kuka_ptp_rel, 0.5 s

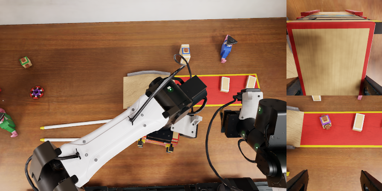R joints 0 42 43 -49 0 0, 234 -245 204, 66 1 -75, 0 -100 -1, 59. L joints -56 105 97 -82 -2 47, 203 -26 181, 2 1 -100, -98 21 -1, 63. Camera 66 30 793, 36 -1 -93, -3 -100 0

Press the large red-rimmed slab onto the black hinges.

R: GRIP(60.0)
L: PTP_REL {A1 -0.13, A2 0.11, A3 0.11, A4 -0.08, A5 -0.11, A6 0.11}
L: GRIP(82.4)
